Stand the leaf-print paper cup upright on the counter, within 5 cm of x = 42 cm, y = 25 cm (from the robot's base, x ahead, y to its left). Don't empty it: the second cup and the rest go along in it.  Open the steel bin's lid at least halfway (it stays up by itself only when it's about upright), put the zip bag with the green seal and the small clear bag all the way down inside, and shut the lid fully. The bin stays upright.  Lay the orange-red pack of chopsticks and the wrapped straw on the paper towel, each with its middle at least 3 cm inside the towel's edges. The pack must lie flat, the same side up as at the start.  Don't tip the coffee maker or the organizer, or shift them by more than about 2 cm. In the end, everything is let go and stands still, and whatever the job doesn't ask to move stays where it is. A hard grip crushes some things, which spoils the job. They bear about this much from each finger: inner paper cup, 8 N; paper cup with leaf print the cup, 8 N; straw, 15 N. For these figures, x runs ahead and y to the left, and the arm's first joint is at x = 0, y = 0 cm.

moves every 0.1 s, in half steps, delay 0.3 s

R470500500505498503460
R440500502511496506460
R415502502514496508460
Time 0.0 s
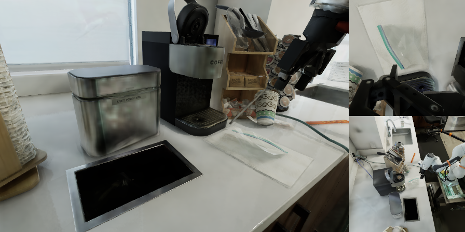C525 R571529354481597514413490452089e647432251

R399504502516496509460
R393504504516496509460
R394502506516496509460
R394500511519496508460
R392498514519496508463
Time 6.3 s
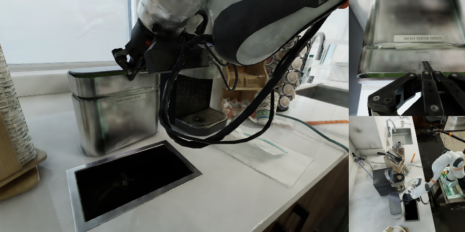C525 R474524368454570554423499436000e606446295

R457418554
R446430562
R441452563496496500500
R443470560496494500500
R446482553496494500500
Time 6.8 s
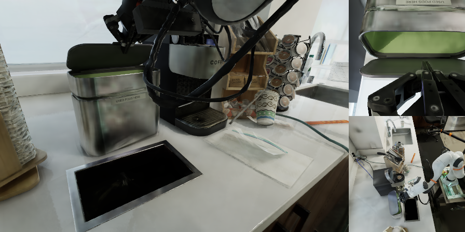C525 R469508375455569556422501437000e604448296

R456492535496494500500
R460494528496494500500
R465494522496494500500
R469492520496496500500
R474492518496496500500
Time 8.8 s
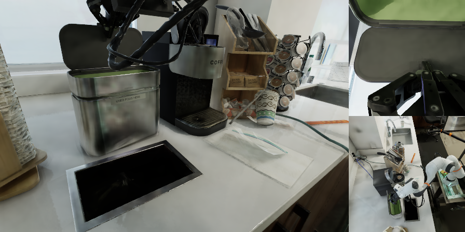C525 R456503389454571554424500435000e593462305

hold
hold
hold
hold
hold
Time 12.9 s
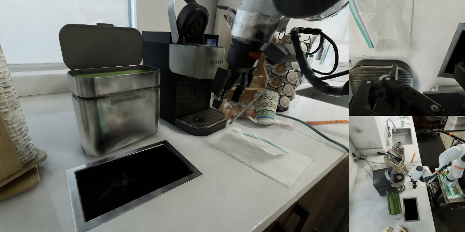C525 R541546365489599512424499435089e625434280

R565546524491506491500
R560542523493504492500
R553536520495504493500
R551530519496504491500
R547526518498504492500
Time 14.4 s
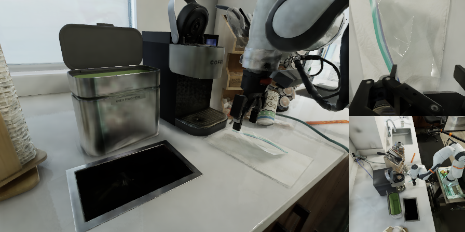C525 R558562369498600499422498437089e625437290

R518498517
R518498517
R515498515
R509498509
R503500504
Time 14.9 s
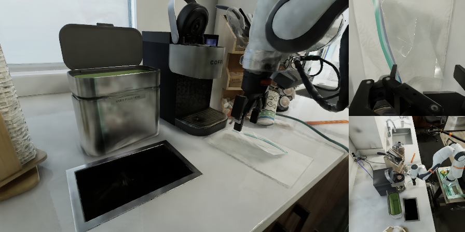C525 R559562370499600499423499436089e625438291

hold
hold
hold
R496500498
R496500498
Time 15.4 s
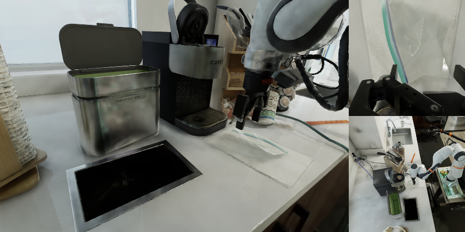C525 R561562372500600500422500437089e625438291

hold
hold
hold
hold
hold
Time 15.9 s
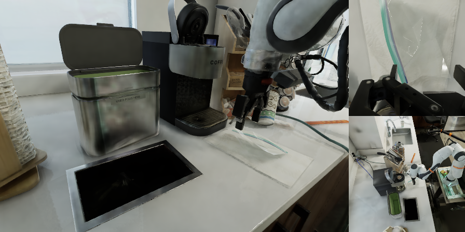C525 R560562371500600500422500438089e625438292

hold
R502526501
R502546501
R502552501
R499556502
R498552504
R498546504
R498538504
R498532504504500505500
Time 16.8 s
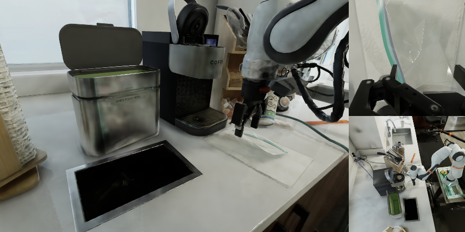C525 R561570371502600498422500437089e624440295

R499526502504500505500
R501524503504500505500
R502524501
R502524501
R500520500
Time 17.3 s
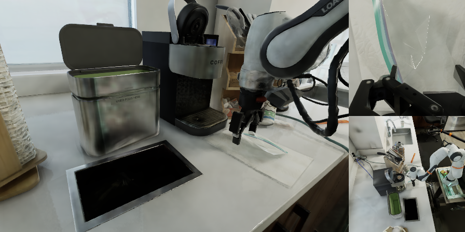C525 R561575371501600498422499437089e622442299

R501514498
R501508498
R500504500505500503500
R500502500505500503500
R502502501505502503500
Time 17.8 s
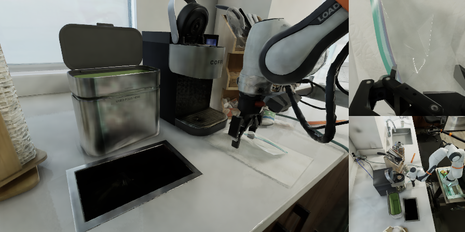C525 R561578371501600498422499437089e622443301

R504502497
R505502496
R505498496
R504496497
R503492499
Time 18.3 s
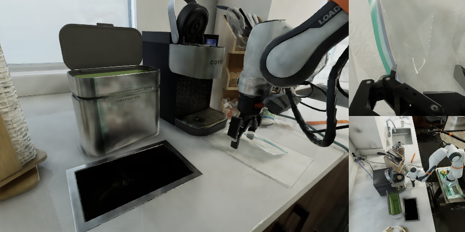C525 R560579372500600499422499438089e622443301

R503492499
R503492499500500500460
R504494497500500500460
R502498496500500500460
R501500498500500500460
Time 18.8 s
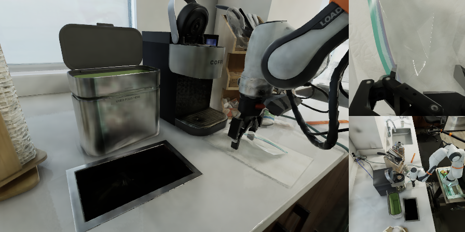C525 R561579372499600500422500438086e622443300

R502504496498500499460
R501506498498500499460
R498504499498500499460
R498504499
R498504499
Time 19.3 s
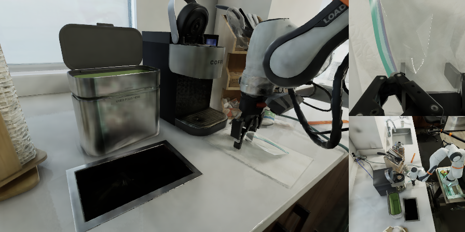C525 R561578371500600501422500438066e622442299

R498504499
R498504499
R498504499
hold
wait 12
R498470499
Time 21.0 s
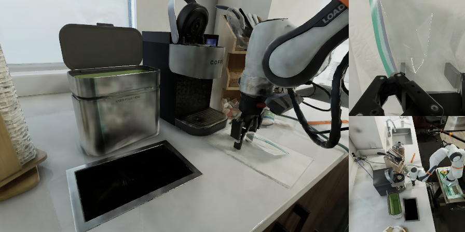C525 R561578371500600500422500438065e622442299

R497438496
R489404492503500504490
R479374489508500507490
R459350480517498514490
R445340472524496520490
R431340463529496522490
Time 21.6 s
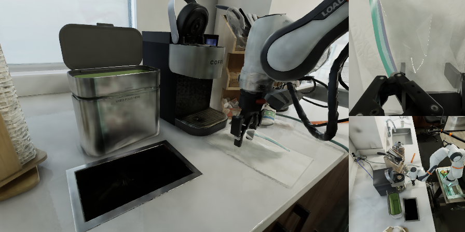C525 R560572371501600499421500439065e623441296

R431344456532496524490
R431348456536498526490
R429352459538502527490
R428360465539502528490
R424364473541502529490
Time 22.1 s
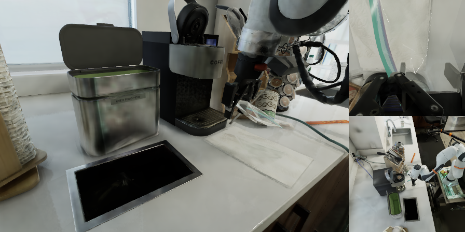C525 R544547368489599513422499437065e625435281

R419372481543500530490
R417378489546498529490
R411388500547498527490
R406394506548496528490
R398400516548494528490
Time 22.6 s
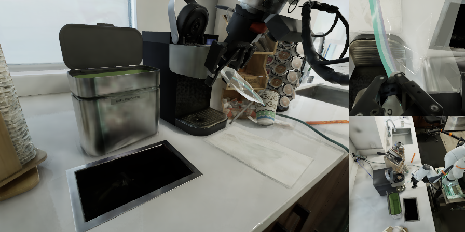C525 R527523364473590534422500438065e628432268

R393400526548492528490
R390408531547492527490
R411430527533492523490
R409438526529492522490
R425448521522492519490
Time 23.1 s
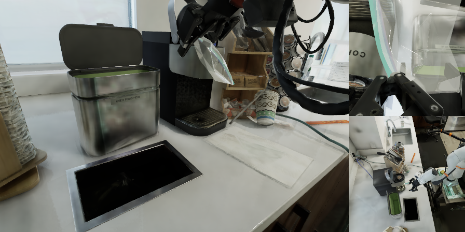C525 R509507365460571558423508437065e626432268

R419444520524490520490
R414442517525488520490
R409438517528490520490
R405442524528490520490
R399444527529492518490
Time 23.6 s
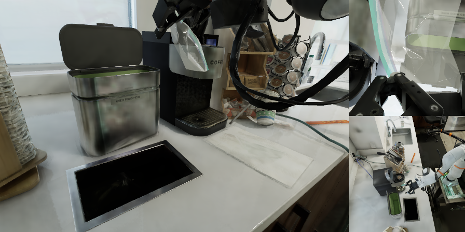C525 R496498370452555568424511436065e623434277

R409454521524492515490
R409464530522492514490
R409472537523490512490
R426478533518492510490
R428488541516492509490
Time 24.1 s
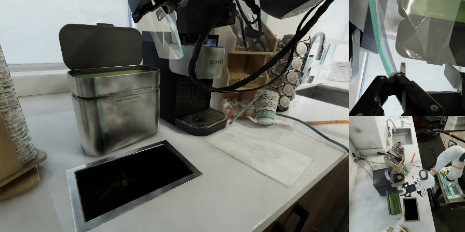C525 R482491376445538575424515437065e619439289

R427496547519492508490
R435514540517492507490
R444534531513494505490
R460558515508494502490
R474568502504494502490
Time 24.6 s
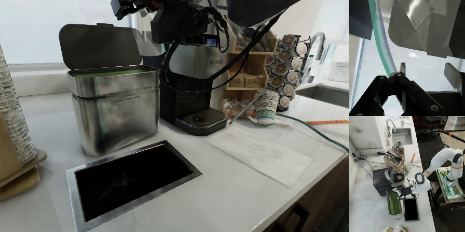C525 R471490385442525578424519437065e613446301

R483570493
R489564492
R492540489
R496534486
R497528485
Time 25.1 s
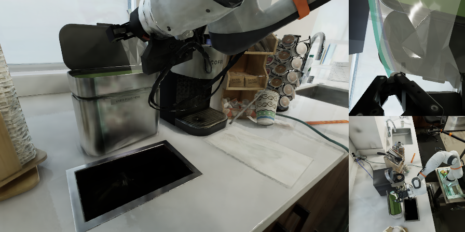C525 R466506389441523577425519437065e608454308

R500526484
R501518485
R502516483
R504512484
R504510484
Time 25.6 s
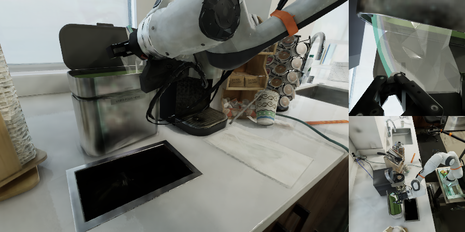C525 R465514389441522577425518437065e606457311

R504510484
R504510484
R504510484
R504510484
R504504484
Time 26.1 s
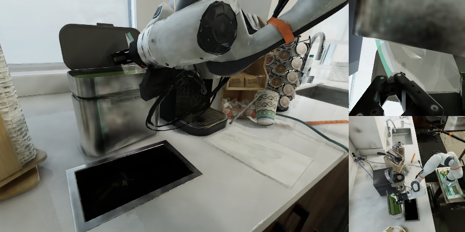C525 R465518389441522577425518437065e605458312

R504498484
R504492484
R504488484
R506488485
R507488488
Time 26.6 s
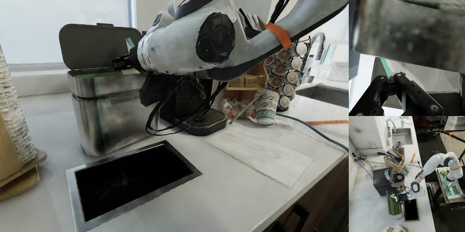C525 R465521389441522577425518437065e604459313

R509488491
R508490493
R508494498
R507500499
R504504500
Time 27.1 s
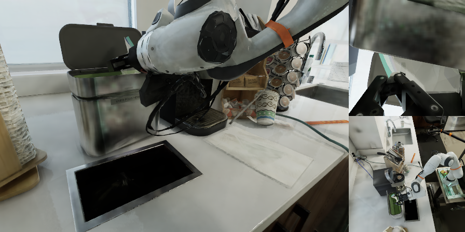C525 R465519388440522577426520436065e605458312

R500504500
R497504501
hold
hold
R497502501498500499515
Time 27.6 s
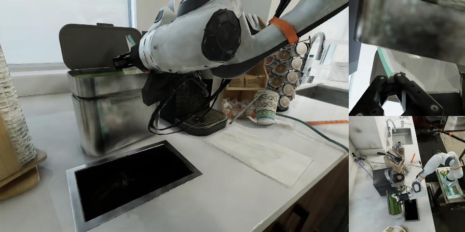C525 R466519387440521577426520436065e605457311

R497502501498500499515
R497502501500500500515
R499500502500500500509
R498500504
hold
hold
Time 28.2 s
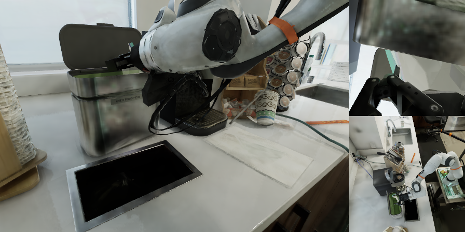C525 R466519387440522577426520436080e605457311

hold
hold
hold
hold
hold
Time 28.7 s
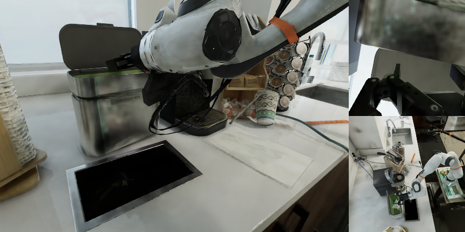C525 R466519387440522577426520436080e605457311

hold
R496502500
R496502498
R496504498
R496504498
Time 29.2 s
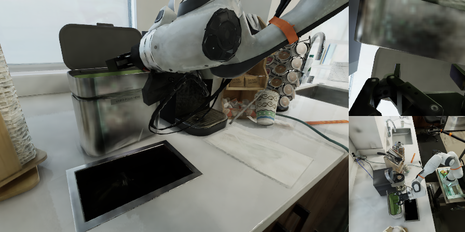C525 R466519388440522577426520436080e605457311

R496502498
hold
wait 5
R518490480500500500466
R534480457500500500466
R553470435500502500469
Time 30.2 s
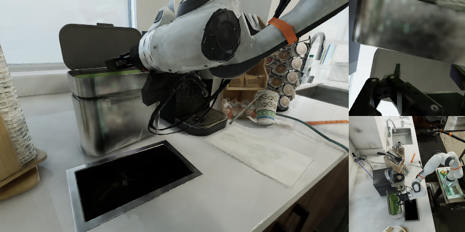C525 R466519387440522577426520436080e605457310

R560470439500502500479
R583468438496508498489
R603470440492512498500
R607476444489514499500
R620484447485520499500
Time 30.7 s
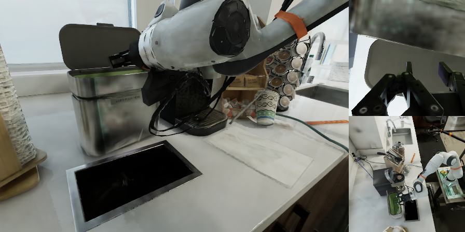C525 R467516380438523575427520434046e608452306

R630492452479526498500
R618498462481526497500
R624502465478528495500
R629506467476530494500
R619508473479526493500
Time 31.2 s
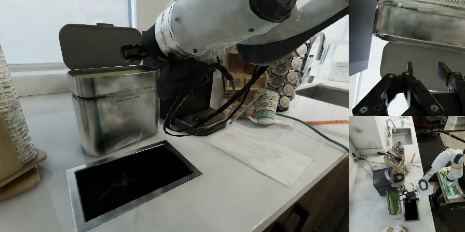C525 R479514372445531577422513439046e613444296

R624508476479528493500
R630510475475530491500
R619510478479528493500
R624508481478530495500
R632510483477532497500
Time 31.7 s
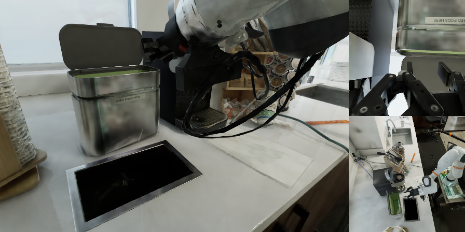C525 R494516366458548577414505450046e619437283

R618510489482528495500
R625510492481530497500
R630514495478534499500
R611514496482528499500
R614516500481532501500
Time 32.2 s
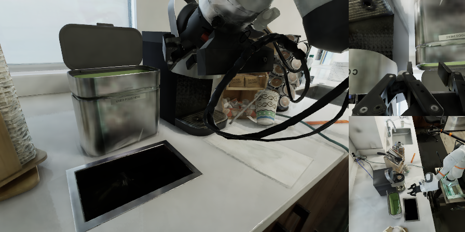C525 R508517363470561573407499463046e623433272

R618520500478536504500
R626526507474540506500
R632528512473544508500
R632530517474546511500
R631532518474546511500
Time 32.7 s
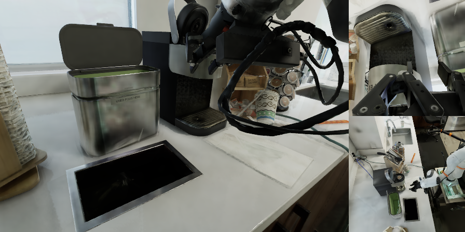C525 R522520364480572567402491481046e627432265

R627534521474548511500
R624536524475548514500
R621538529474550515500
R618540530474550515500
R614542532474550515500
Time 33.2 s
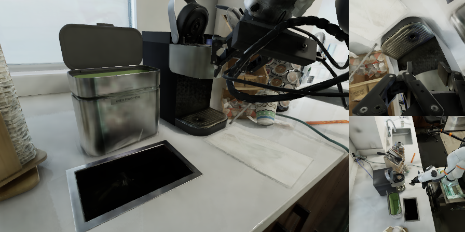C525 R539525371488581557402479508046e630432263

R611544535473550517500
R608548536473550517500
R605552536472550519500
R600554538473548517500
R593556539473546517500
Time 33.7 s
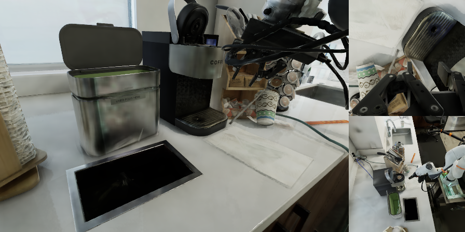C525 R555529380490587548413470538046e631431266

R576558544474542515500
R563562548475538516500
R539570553480530512500
R522574553482522508500
R509566546487516507500
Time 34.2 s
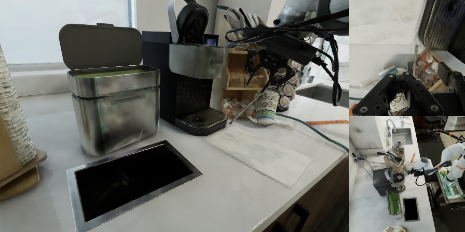C525 R568536389491591540428466560046e632432272

R500560538491514504500
R496552532492512502500
R498544524495510502500
R500536521496510500500
R505532516496510498500
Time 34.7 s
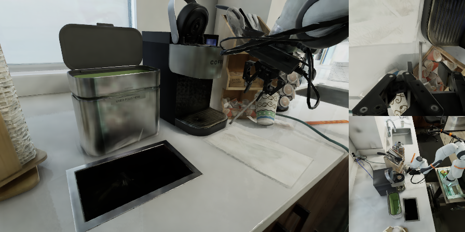C525 R570546398489593534434467568046e630435284

R507528513496510498500
R508526511496510498500
R509526509496510498500
R510526507496508498500
R511524506496508498500
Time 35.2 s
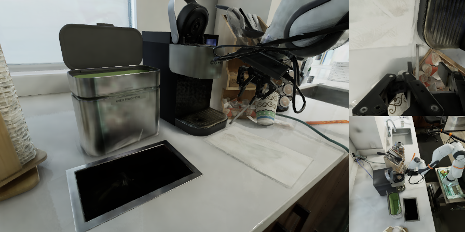C525 R568550402489594533435468569046e628437292

R512518502496508498500
R514514499496508498500
R515512497498508499500
R517510493499508497500
R517512493497508496500
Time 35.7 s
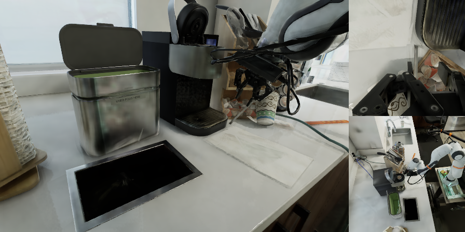C525 R567552404488594533435468569046e627439294

R514510491496508498500
R510510490496506498500
R507506488
R506502489
R505500491
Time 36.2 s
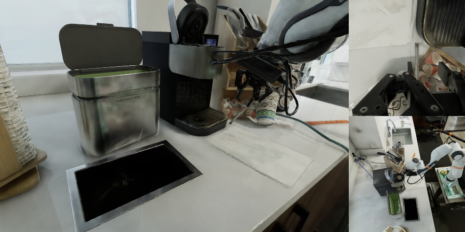C525 R568554405490594533438468571046e627439295

R504498493
R505496496
R505496496
R504494497
R504494497
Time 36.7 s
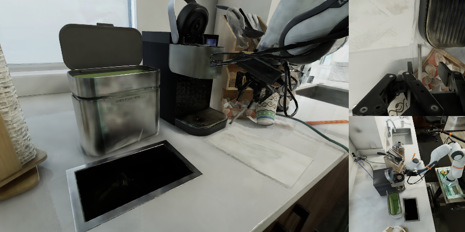C525 R568554404490594532438469572046e627439295

R502494496
R501494498
hold
hold
hold
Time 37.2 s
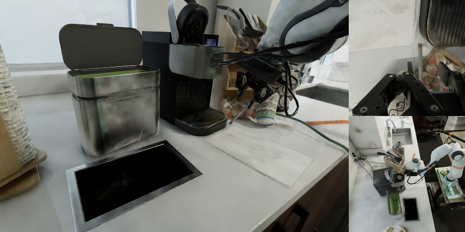C525 R569554404491594532438469572046e627439295

hold
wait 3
R500508509502502501481
R500516521504504502481
R498530529504506502484
R494544536504506505494
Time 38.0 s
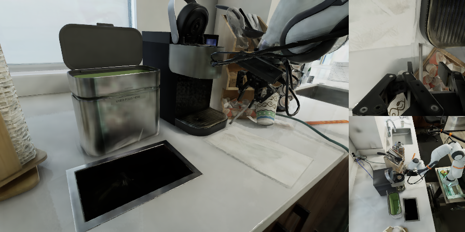C525 R569554403491594532438469572043e627439295

R486566543503504506500
R480576546503502506500
R478570545503502506500
R475564546503502506500
R475554546
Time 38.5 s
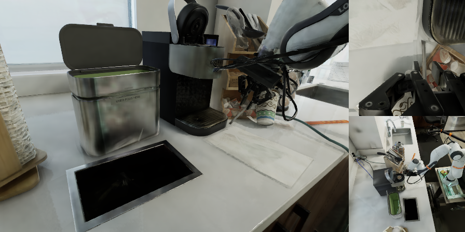C525 R571559405492594533440469574027e626440298

R476546544
R478542540
R480534537
R479532534
R479530534
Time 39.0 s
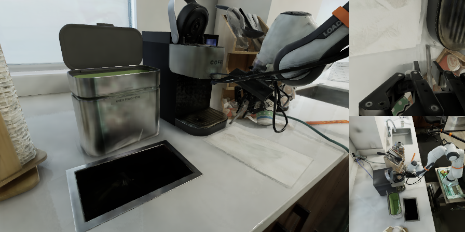C525 R570568408492594533440469574027e624444304

R480530532
R480530532
R481528531
R482524529
R483518527
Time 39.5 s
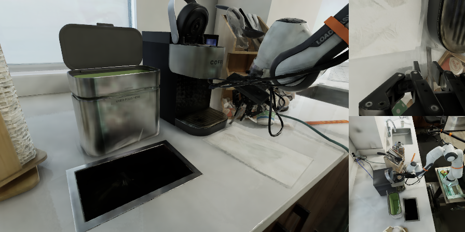C525 R569571410492594533440469574027e623446307

R484516525
R484514525
R488514523
R491512516
R495506509
